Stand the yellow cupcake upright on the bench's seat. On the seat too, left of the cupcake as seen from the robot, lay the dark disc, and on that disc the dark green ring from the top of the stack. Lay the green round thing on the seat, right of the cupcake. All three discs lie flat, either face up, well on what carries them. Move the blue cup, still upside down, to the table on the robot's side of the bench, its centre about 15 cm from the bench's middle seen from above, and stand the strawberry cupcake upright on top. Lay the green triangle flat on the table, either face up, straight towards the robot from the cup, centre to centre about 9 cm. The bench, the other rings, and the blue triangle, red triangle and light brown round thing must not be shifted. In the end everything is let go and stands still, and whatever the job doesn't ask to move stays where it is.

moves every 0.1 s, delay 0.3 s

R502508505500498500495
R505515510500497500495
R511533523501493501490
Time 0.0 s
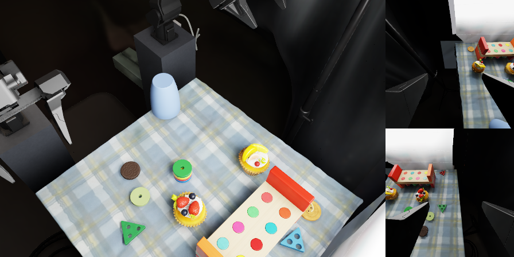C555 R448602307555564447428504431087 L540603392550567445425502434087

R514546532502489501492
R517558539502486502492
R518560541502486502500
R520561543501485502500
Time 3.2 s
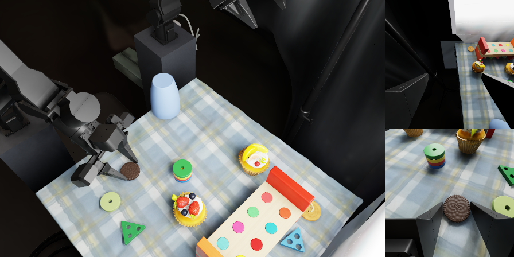C555 R468665337568568474460504408041 L540603392550567445425502434086

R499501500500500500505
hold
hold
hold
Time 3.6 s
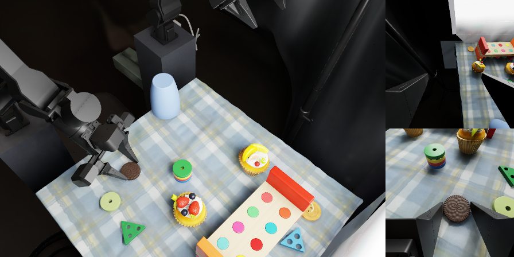C555 R468665337568569474460504408042 L540603392550567445425502434086

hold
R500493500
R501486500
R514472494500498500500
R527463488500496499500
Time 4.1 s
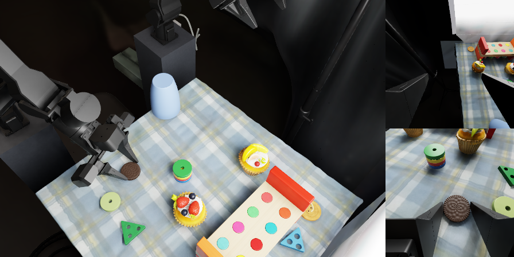C555 R468665337568569474460504408042 L540603392550567445425502434086

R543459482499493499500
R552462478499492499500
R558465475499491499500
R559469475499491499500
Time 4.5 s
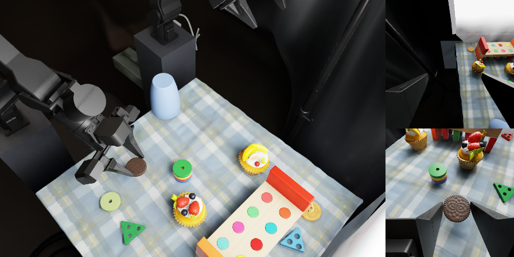C555 R477653333568569477465504407042 L540603392550567445425502434086

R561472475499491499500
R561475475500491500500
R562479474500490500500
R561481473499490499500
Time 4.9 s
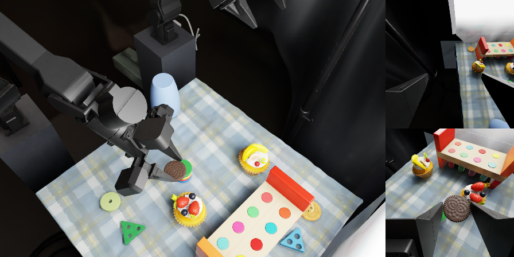C555 R501642324571569485476504403042 L540603392550567445425502434086

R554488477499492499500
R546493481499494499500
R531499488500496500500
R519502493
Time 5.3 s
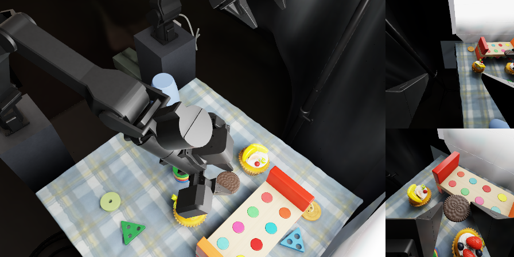C555 R525636314572569495489504401042 L540603392550567445425502434086

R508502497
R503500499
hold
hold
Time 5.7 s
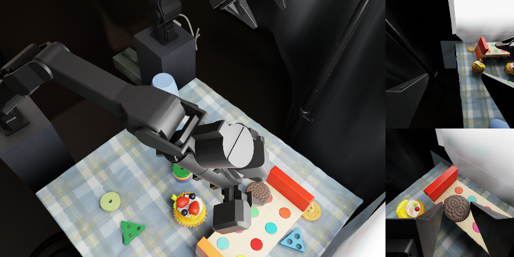C555 R534638311572569498492505400042 L540603392550567445425502434086

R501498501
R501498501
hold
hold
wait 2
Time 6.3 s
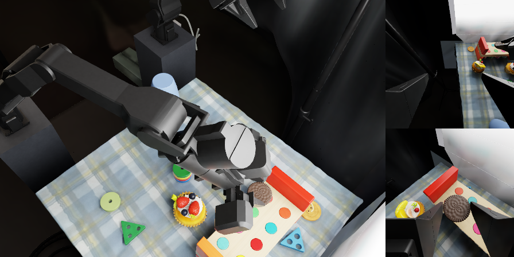C555 R534637311572569498492505400042 L540603392550567445425502434086

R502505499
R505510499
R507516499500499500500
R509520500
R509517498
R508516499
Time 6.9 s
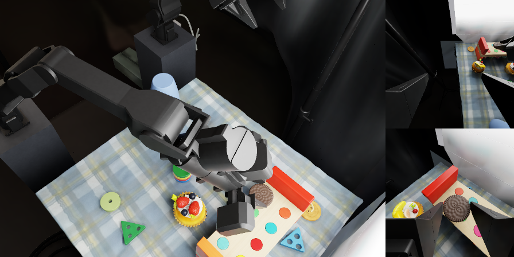C555 R536641311572569498493505400042 L540603392550567445425502434086

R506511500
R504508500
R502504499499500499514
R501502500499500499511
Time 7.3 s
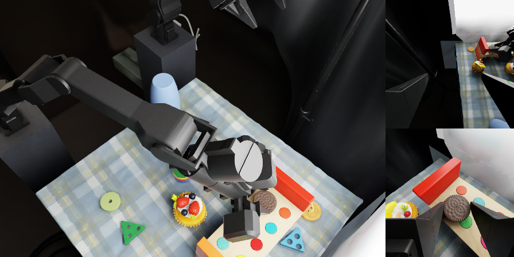C555 R539647310572569498494504400042 L540603392550567445425502434086

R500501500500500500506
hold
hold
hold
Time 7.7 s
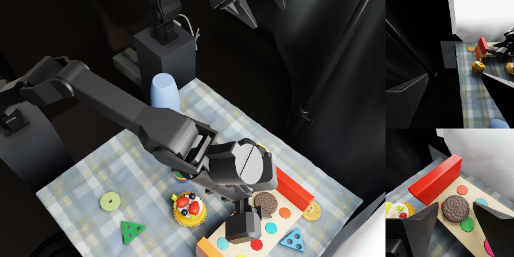C555 R539649310573568498494504400052 L540603392550567445425502434086

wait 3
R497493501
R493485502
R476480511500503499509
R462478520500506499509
